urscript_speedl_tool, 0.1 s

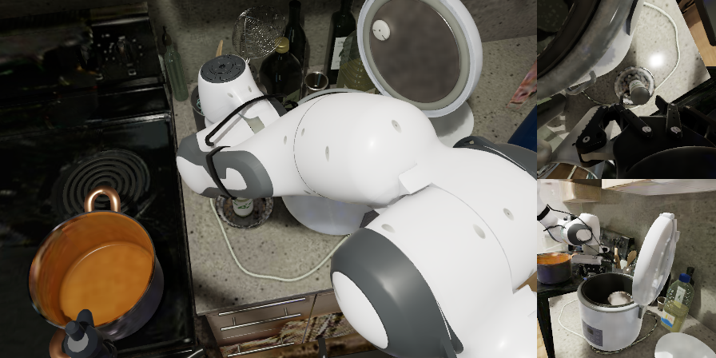R -57 856 506, 3 100 1, -47 2 -88, 72. Camera 973, 0 86 52, 100 0 0

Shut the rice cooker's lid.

speedl(in_tool([0.013, 0.044, -0.199, 0.05, -0.44, 0.13]), a=5)
rq_move(46)
